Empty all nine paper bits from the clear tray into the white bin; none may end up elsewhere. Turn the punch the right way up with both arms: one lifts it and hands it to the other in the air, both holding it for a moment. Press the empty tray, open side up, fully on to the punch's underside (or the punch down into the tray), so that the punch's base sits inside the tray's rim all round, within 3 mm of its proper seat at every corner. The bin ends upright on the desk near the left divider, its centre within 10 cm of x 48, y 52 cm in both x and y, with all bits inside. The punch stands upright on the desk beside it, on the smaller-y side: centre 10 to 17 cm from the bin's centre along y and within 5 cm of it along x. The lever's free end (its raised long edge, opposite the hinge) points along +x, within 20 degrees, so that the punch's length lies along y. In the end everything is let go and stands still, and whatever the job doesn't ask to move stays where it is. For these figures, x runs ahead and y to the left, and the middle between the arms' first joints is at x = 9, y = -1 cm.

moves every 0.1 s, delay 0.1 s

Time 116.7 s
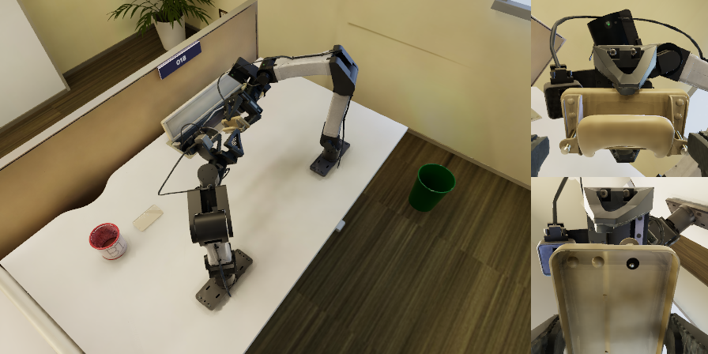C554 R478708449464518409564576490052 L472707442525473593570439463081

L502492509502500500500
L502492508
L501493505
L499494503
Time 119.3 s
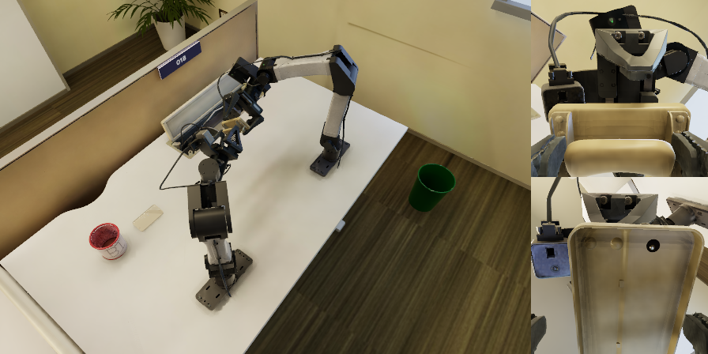C554 R478708449464518408564576490081 L472707445526474593569437464061

L501491497504500501490
L500492497504500501490
L500492497504500501490
L496496490503498501490
L492501484501497501490
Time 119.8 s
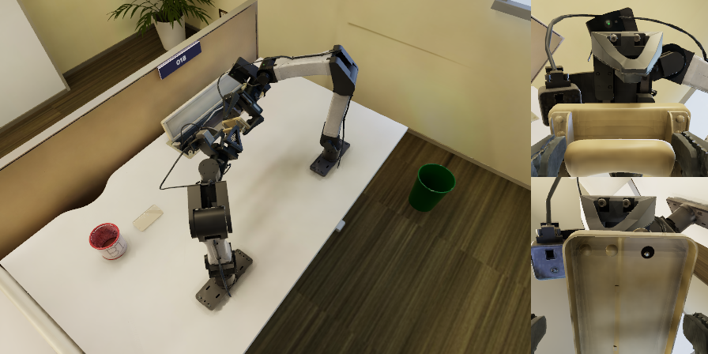C554 R478708449464518408564576490081 L473706445526473593569438462061

L481511492495493502490
L470523504488489502490
L468530513485488502490
L465536520481488502490
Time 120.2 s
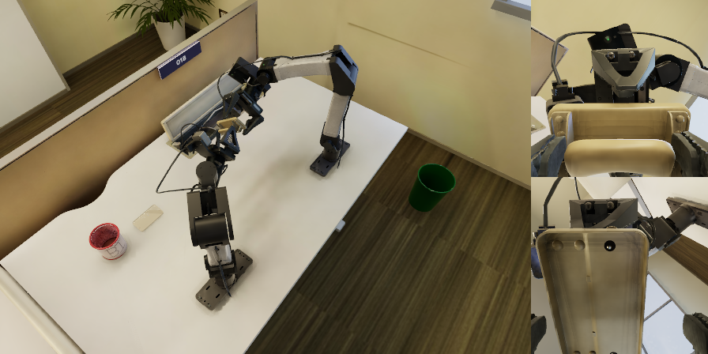C554 R478708449464518408564576490081 L468705442521473594573440466061

L463534522480488503490
L463533522481488502490
L461539521479488502490
L456543520477487501490
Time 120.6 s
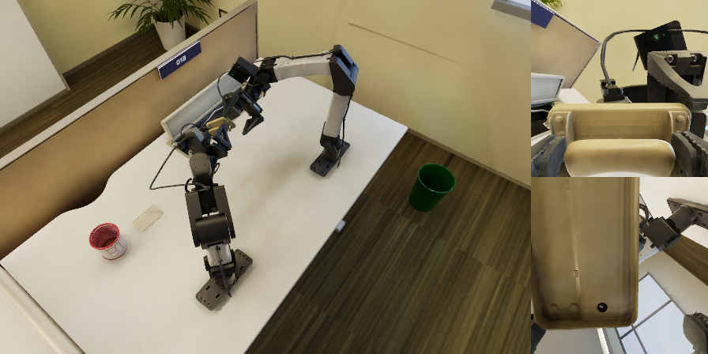C554 R478707450464518409564577490081 L460709448513486598577440481061

L458541517478487501490
L459542514477489501490
L460545512476489501490
L463543509477490501490
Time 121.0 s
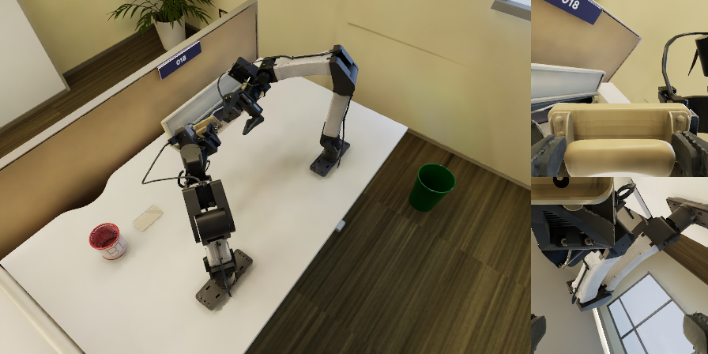C554 R478708450464518409564576490081 L448715453501501600580440500061

L461545505476490500490
L460545502475491500490
L464541500477492500490
L463543496476492499490
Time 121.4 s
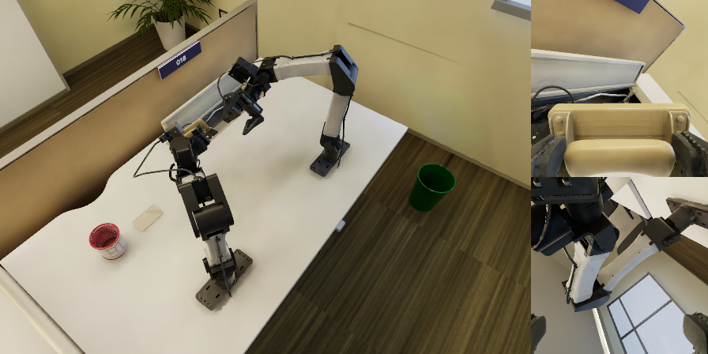C554 R478708450464518409564576490081 L437722455490519598580444519061

L464546492474493499490
L468542492477494498490
L467543487475494498490
L467544483473494497490
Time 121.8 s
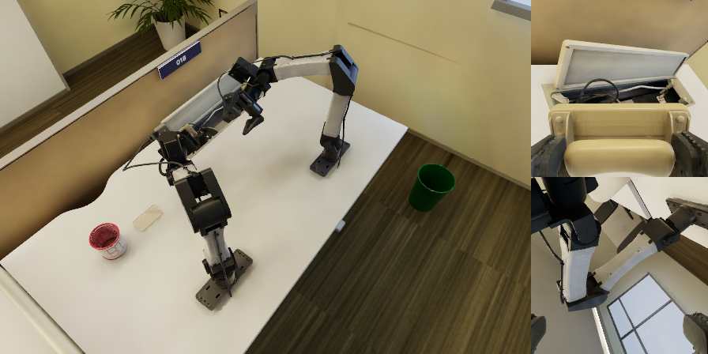C554 R478708450464518409564576490081 L426728455482535592579450535061

L473540484476495497490
L472541479475495496490
L472544473473495495490
L477539475476496494490
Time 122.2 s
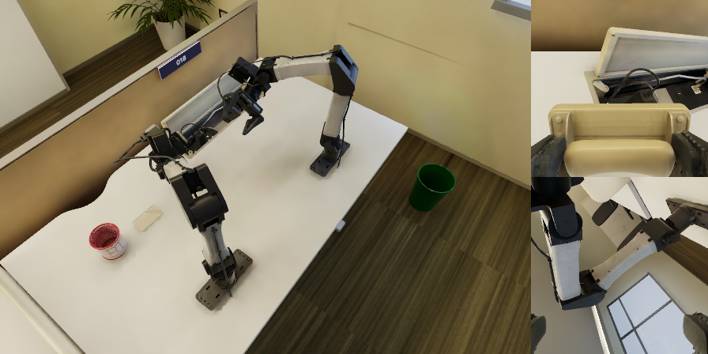C554 R478708450464518409564576490081 L417734452477551583577457548061

L477539470475496493490
L478540465473497492490
L484536469476498492490
L484537463475498491490
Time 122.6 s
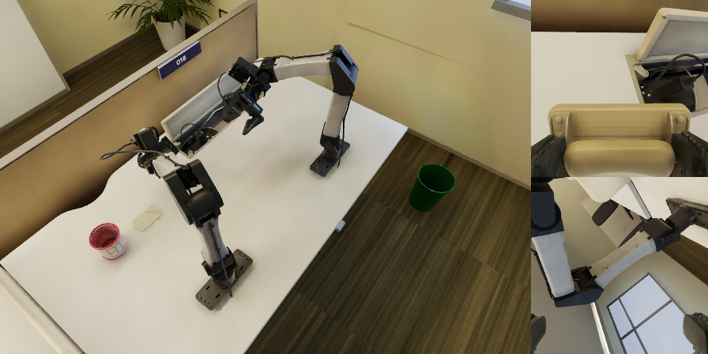C554 R478708450464518409564576490081 L408739447475566571574466558061

L487538457472498490490
L491534462476498490490
L492533456475498488490
L495534450473499486490
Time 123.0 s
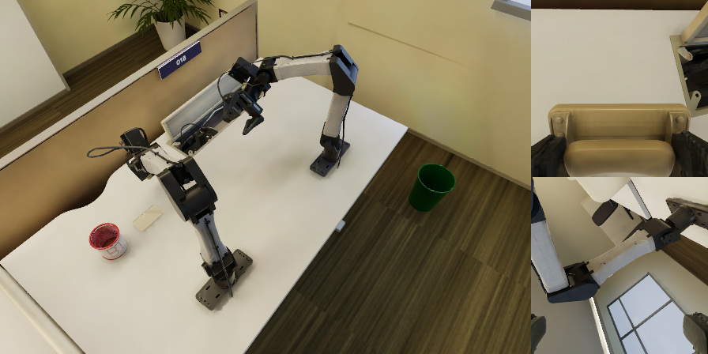C554 R478708450464518409564576490081 L401743440475578557571475566061

L497530456476500487490
L499530451475500485490
L504530446473501483490
L507527453477501484490
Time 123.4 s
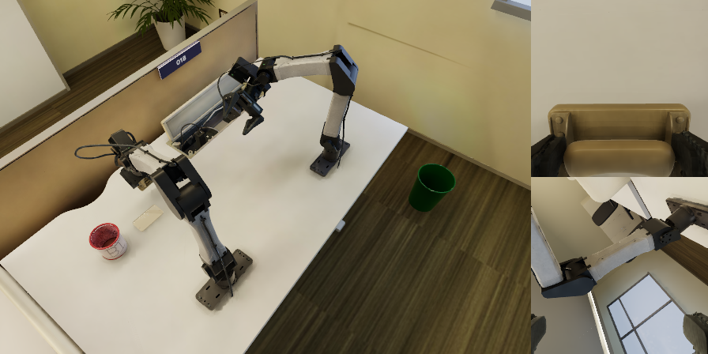C554 R478708450464518409564576490081 L396746431479588542569483570061

L509526451477500483490
L513525449477501482490
L514524450478501481490
L515523450479501481490
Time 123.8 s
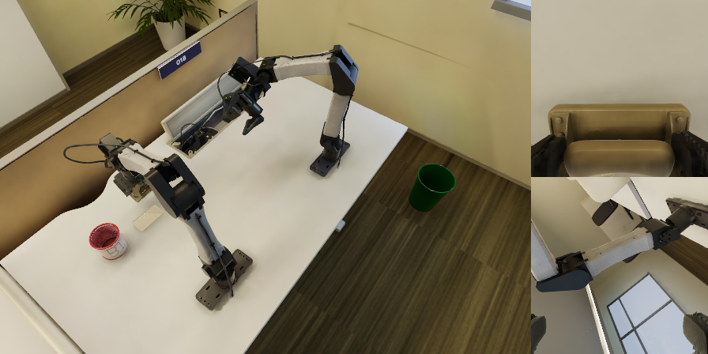C554 R478708450464518409564576490081 L394748423485594530568488572061

L518523454480501481490
L520522459482501482490
L520523465485501483490
L520523468486500484490
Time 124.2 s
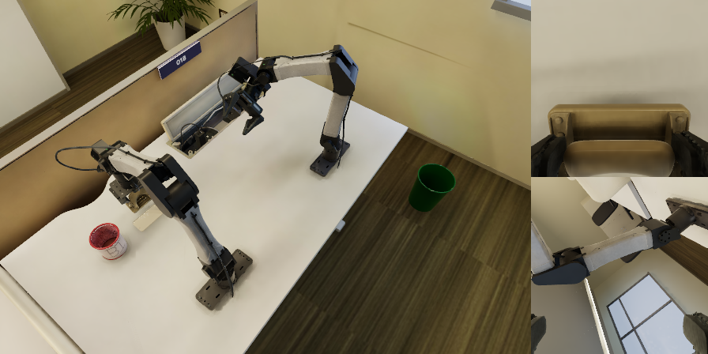C554 R478708450464518409564576490081 L393752413494598517569492572061

L518520473489499486490
L518520476490499487490
L518520478491499488490
L518522478491499488490
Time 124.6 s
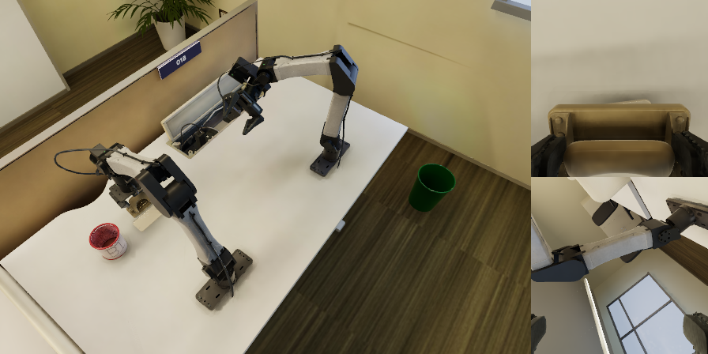C554 R478708450464518409564576490081 L393754411496599514569492572061

L519525478491498487490
L520527478491498487490
L521529478491498487490
L521526479491498487490
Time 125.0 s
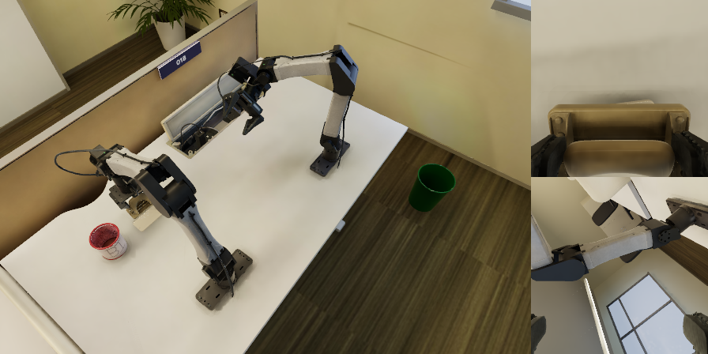C554 R478708450464518409564576490081 L393755410497599513569493572061

L520523479491498488490
L519520480492498488490
L520519480492498488490
L520519479492498487490
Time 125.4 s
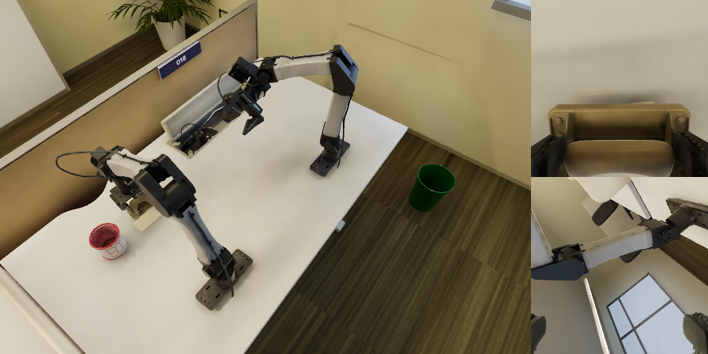C554 R478708450464518409564576490081 L393756410497599513569493572061

L521519479492498487490
L519517481492498488490
L517511486494499490490
L513504492496500494490
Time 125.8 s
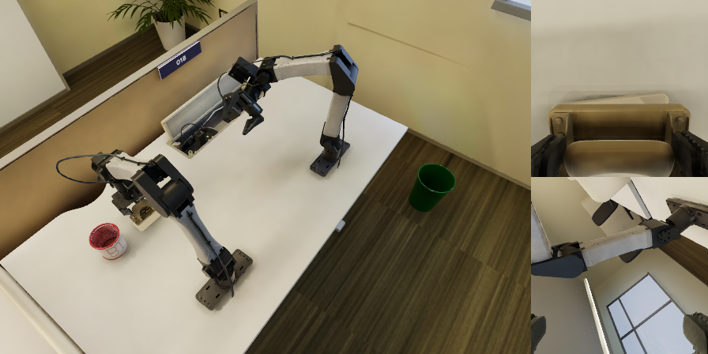C554 R478708450464518409564576490081 L395760407502600509568492573061

L509499496498500496490
L505499498
L503498500
L501498501
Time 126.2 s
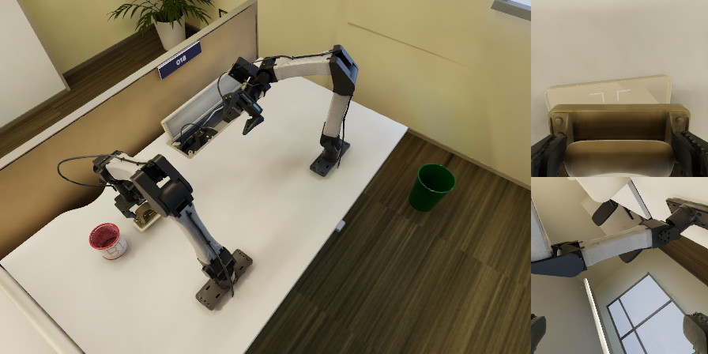C554 R478708450464518409564576490081 L398762405507600506567491573061

L499498502
L499498502
L498498502
L498499502
L498498502
L498498502
L498498502
L498499501
L498499501
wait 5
L498502501500498501490
L496504502500496501490
L495506502500494501490
